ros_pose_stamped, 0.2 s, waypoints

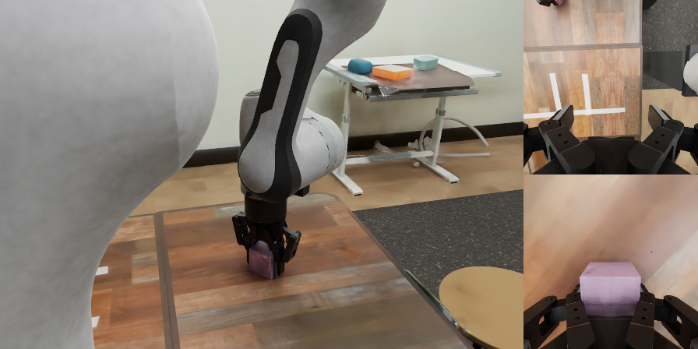R 485 -36 17, 0 0 -100, -75 -66 0, 46. L 323 244 445, -4 2 -100, -100 4 4, 85. Camera -203 153 528, 88 -23 -42, -25 -97 0
right_pose: {position: {x: 0.4854, y: -0.0356, z: 0.0167}, orientation: {x: -0.910, y: 0.414, z: 0.001, w: 0.000}}
right_gripper: {position: 0.0461}
left_pose: {position: {x: 0.3230, y: 0.2437, z: 0.4451}, orientation: {x: 0.692, y: -0.722, z: -0.019, w: 0.008}}
left_gripper: {position: 0.0849}

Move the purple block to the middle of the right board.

right_pose: {position: {x: 0.4670, y: -0.0369, z: 0.0476}, orientation: {x: -0.910, y: 0.414, z: 0.002, w: 0.000}}
right_gripper: {position: 0.0061}
